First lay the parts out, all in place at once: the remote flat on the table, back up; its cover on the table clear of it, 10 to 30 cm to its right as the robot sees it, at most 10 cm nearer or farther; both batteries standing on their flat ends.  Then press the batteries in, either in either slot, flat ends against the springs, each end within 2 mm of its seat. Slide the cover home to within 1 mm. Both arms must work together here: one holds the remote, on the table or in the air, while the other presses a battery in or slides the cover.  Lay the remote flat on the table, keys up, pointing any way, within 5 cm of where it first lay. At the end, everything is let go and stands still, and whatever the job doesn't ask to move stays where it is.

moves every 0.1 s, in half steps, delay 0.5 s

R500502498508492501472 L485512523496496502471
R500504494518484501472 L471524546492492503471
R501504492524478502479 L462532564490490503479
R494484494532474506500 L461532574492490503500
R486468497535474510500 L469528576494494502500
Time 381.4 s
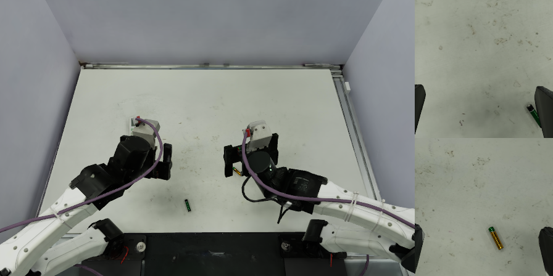C559 R526687351470538587595505531091 L464694347524562574597492475091

R484468499537472510500 L471522580498496500500
R484468499529478510500 L482508563
R484466499529478510500 L484502567504500498500
R486462499531476510500 L481498575504498498500
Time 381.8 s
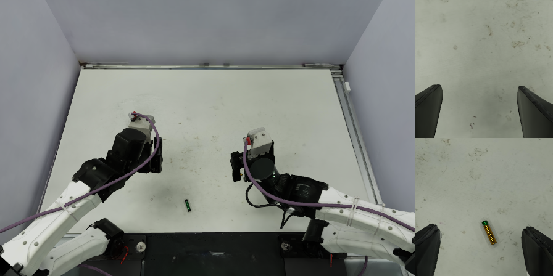C559 R528693349466537587593500537063 L459699353517568571598493483062

R490470497533474510500 L468504590502494500500
R490470497528480508500 L477494577504494500500
R486466497529478510500 L477490579508496501500
R484464495531476510500 L477488585508496501500
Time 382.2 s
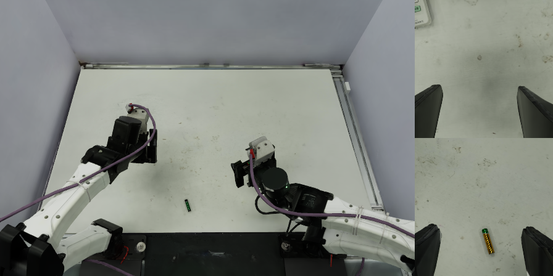C559 R527693348455526585588496547063 L452706361511574566599495490062

R490474493535472510500 L466496598506492500500
R490468493529478510500 L471494580506494500500
R489460491531476510500 L473496578506494502500
R485458489533474510500 L471494582506494502500
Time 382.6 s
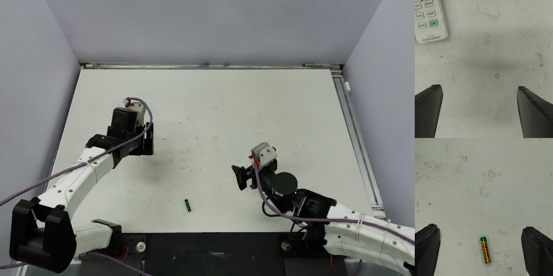C559 R527694347446517582582491556063 L447712369507578562600496495062

R489466489535472510500 L464498594504492502500
R493470492529478510500 L467498580504492502500
R489462491525482510500 L472496566504494502500
R487454491519488511500 L478490561506496502500
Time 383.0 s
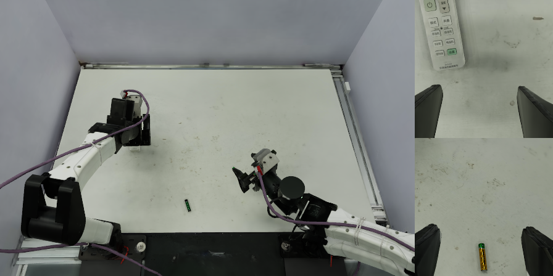C559 R527695346438509578577486563063 L442716378502581559600497500062

R490456495515492511500 L476490561506496502500
R494464498513496509500 L475492555504496502500
R496468500511498509500 L477492547504496502500
R498474500510498507500 L481490541504496502500
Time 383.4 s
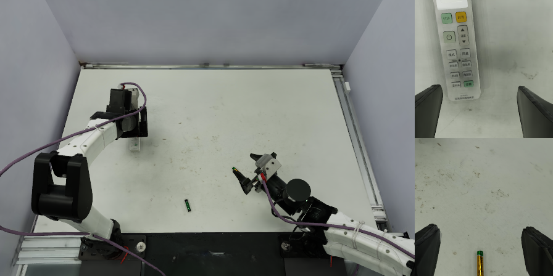C559 R527697346432503573571481568063 L438720387499583556600498505062

R500482500506500504500 L484488535
R500492500 L484490533
L482492531504498502500
L482492533502498502500
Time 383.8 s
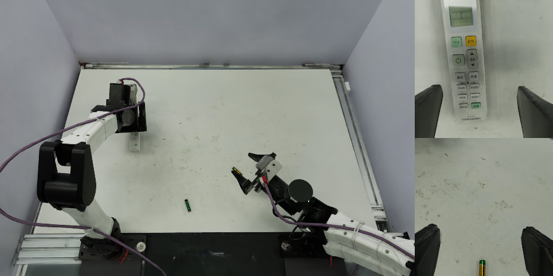C559 R526693345429498570569479569063 L435721393497584555600499508062

R500506500 L486488529
R500506500 L489486523
R502506502 L491484515
R504504504 L491486513
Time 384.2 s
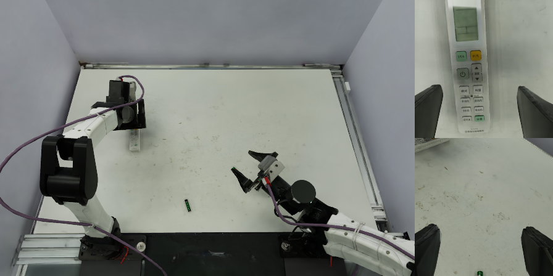C559 R526691345428493570569479569063 L434722396496584555600499509062

R502506502 L491486513
R500504500 L491486513
R500504500 L491486513
R502504502 L495492510
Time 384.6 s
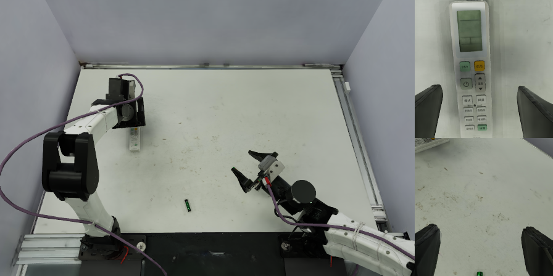C559 R526691345428493570569479569063 L433723398496584554600499509062

R500504500 L498498504
R500504500
R498504500
hold
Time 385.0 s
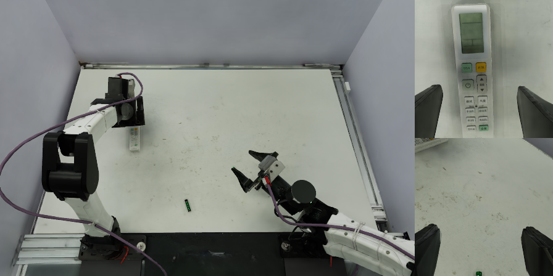C559 R526691345429493570570479568063 L433721399495583555600499509062

hold
hold
hold
hold
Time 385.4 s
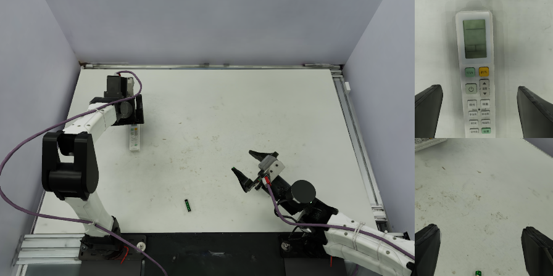C559 R526691345429494570570479568063 L432721399495583555600500509062

L496520508500496500500
L491542517500492500500
L489558523502492500500
L486560527504490500500
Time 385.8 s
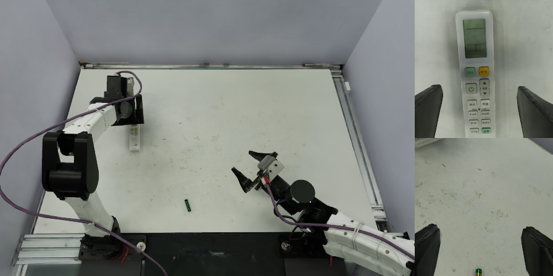C559 R526692345429495570570479568063 L432721399495583555600500509062

L489540523506492500500
L491532517506492500500
L493530514504494500500
L495534512504494500500
L496528506
L496524504
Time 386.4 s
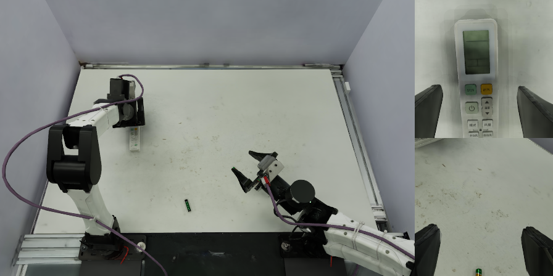C559 R526692345429495570570479568063 L431729403494584554599500511062

L494522502
L494526502
L494534500
L494534500
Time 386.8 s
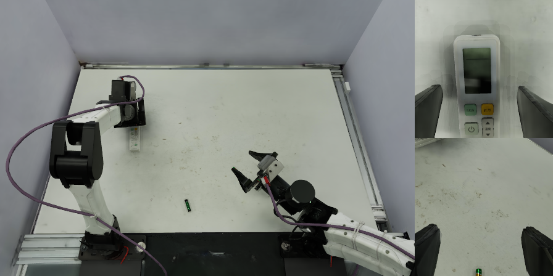C559 R526692345429495570570479568063 L431733405494584555599500511062

L494528498
L494520496
L494514496
L494512494
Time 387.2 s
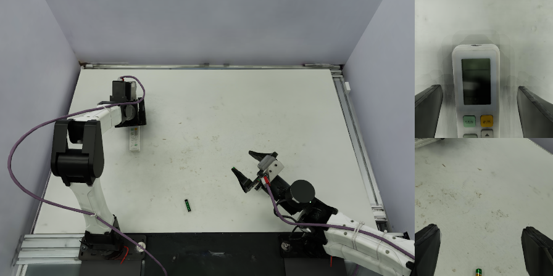C559 R526692345429495570570479568063 L431734406493583556599500511062

L497512492
L497512492
L497510492
L499510490496498500460
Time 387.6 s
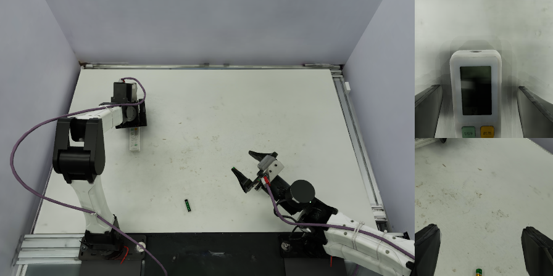C559 R526692345429495570570479569063 L431736407493583555599500511062

L499510488494500500460
L499510486494500500460
L499510486492500499465
L499510486492500499465
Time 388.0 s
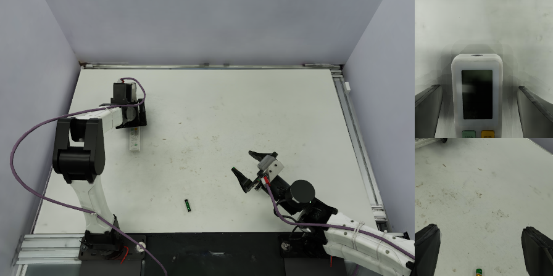C559 R526692345429495570570479569063 L430736407493582557599500513062

L499510486494500500465
L499510486494500500490
L499510486494500500490
L499510486494500500490
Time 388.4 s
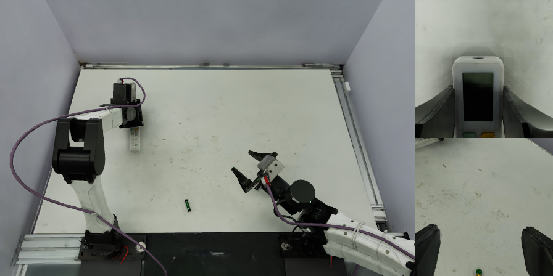C559 R526691345429495570570479569063 L430736408493581558599499514036

L499510486494500500490
L499510486494500500490
L501510488494500500490
L499508488
L501508490
L501508490
L499508490
L501508490
L499508490
L501508490
L501508490
L501508490
L501508490
L499508490
R496500502502498500500 L501478490
R492498503504496500500 L501448490
R492498503504496500500 L503444490
R490496503506494502500 L523426489491498491490
R490494505508494502500 L544406495491496483490
R492492503508496502500 L550402505495496482490
R490494503510496501500 L571398511498494476490
R490494503510494501500 L588404510496492470490
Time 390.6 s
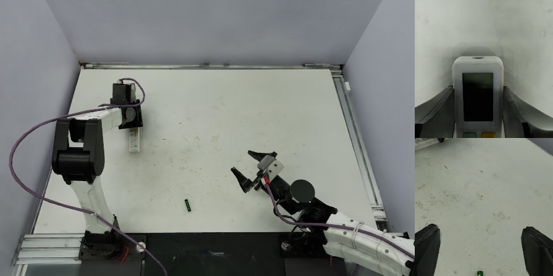C559 R525692345428494569568479570063 L430736404492585552599501514036

R492496503508496501500 L583414517502494472490
R492498503508494501500 L593420514500494468490
R490496503510494501500 L596430504494492466490
R492498503508496501500 L583434513498494472490
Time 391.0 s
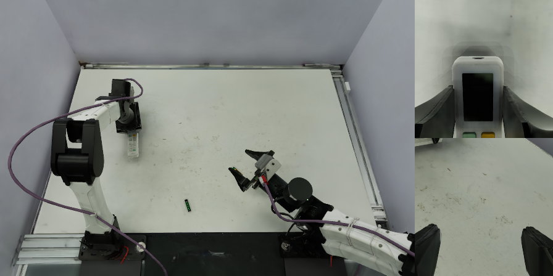C559 R523691346427493568567478571063 L431733396494593537598499520036

R490500503508496499500 L593436512496494468490
R492496503510494501500 L600442504490492465490
R494496504510496501500 L588448510496494470490
R492496503510494501500 L596444506492492467490
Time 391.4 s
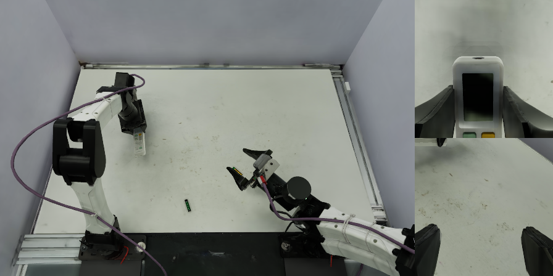C559 R522691346425491566566476572063 L439728392501596528596491525036

R490494503510494501500 L602442500490492463490
R492496501508496501500 L588444510496494468490
R492496503508496501500 L596444504492492463490
R490492503510494501500 L602442496488492461490
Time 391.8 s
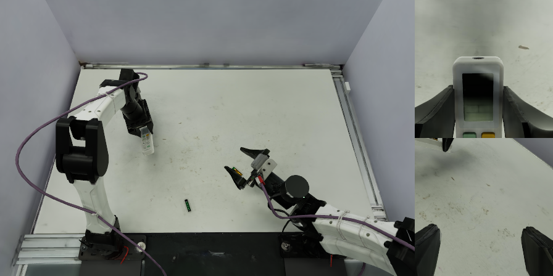C559 R520691347423490563564474573063 L449723387513598515593483534036

R492492503510496501500 L592446508496494468490
R492492505510496501500 L600444500492492463490
R490488505512494503500 L607442495490492461490
R492488505510496503500 L592444504494492466490
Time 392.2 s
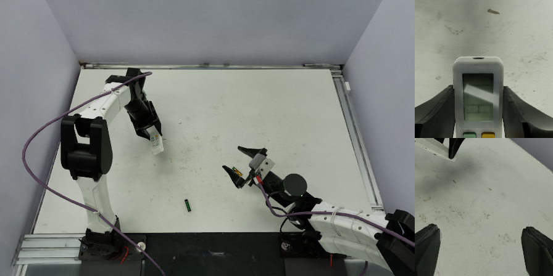C559 R518691348422488561562473574063 L457721382523597504588478542036

R492490505510496503500 L598442500490492461490
R490488503510494503500 L604440497489490459490
R492490503510496503500 L592444502494492464490
R492492505510496501500 L600442496491492459490
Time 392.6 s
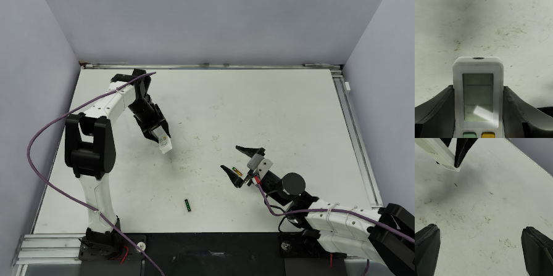C559 R517691348420487559560471575063 L466718378534594494582474550036

R490490503510496501500 L607442489487492457490
R492490503510496501500 L593448492490494461490
R492492503508496501500 L593450486486494461490
R494496504508496501500 L589454486486492463490
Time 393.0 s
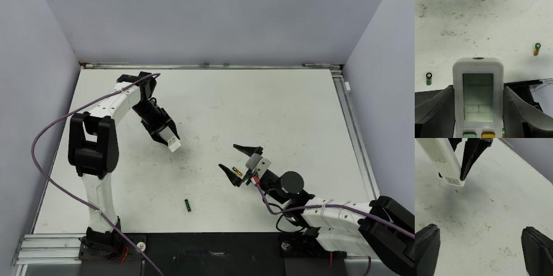C559 R515691349419485557558469575063 L476716374545588485575471559036

R494496506508496501500 L589454488488492461490
R496498504506498500500 L576456495496496468490
R496496504506498500500 L570454500500496468490
R498494502506498500500 L566450506504496468490
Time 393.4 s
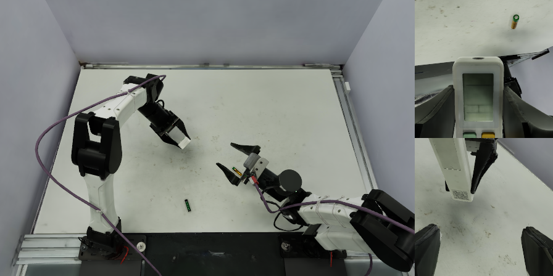C559 R513690350418483554557467576063 L485712370556580479569470566036

R498496502506498500500 L562452504504496470490
R498500502 L560450504506498470490
L558448506510500471490
R500502504 L556446506510500471490
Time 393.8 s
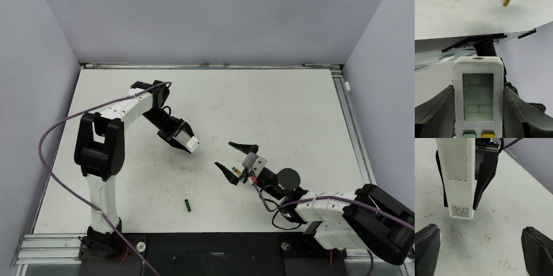C559 R512690350417482553555466576063 L491711366562573473564473572036

R500500502504500498500 L554444505512500473490
R498502502 L554442505512502473490
L548442507514502473490
R500504502 L544442509516504475490
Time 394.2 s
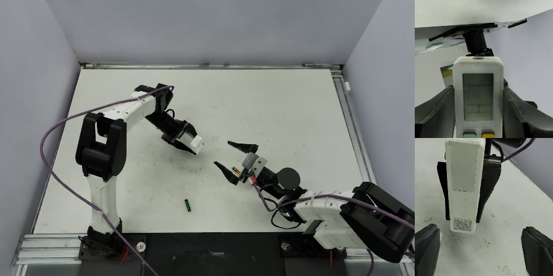C559 R512690350416481551555465576063 L495711364567568471559475577036

R502504502 L537444510517504477490
L535444510519504477490
L533446510519504479490
L533446510519506479490
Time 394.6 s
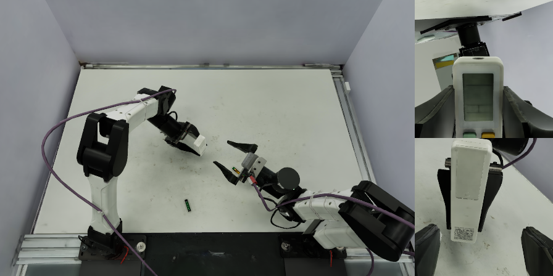C559 R511689351416480551554464576063 L498711363570565470557476579036

L530448508519506481490
L521454509515504485490
L513464513513502489490
L505480512508500495490
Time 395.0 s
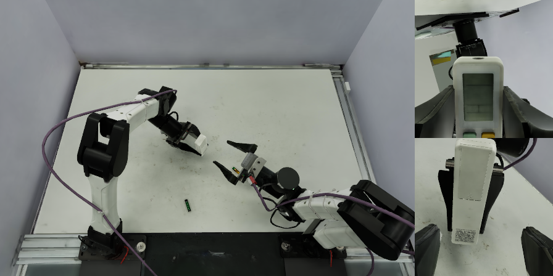C559 R511689351416480551554464576063 L499711363571563469556476580036

L499496508
L498506502
L496506502
L496506502
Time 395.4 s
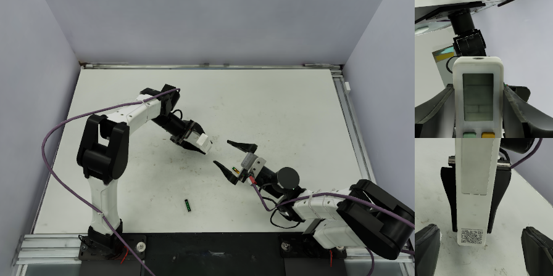C559 R511689351416480551554463575063 L503705363575560471555467577036

L496506502
L498506500
L498508500
L498508500
L498506500
L498508500
R479494513502498504500 L498508500
R461486522504498506500 L498508500
R458482523503498508500 L498506500
R456462523507498510500 L500506500
R463452518509498513500 L500506500
R461456518507498510500 L500506500
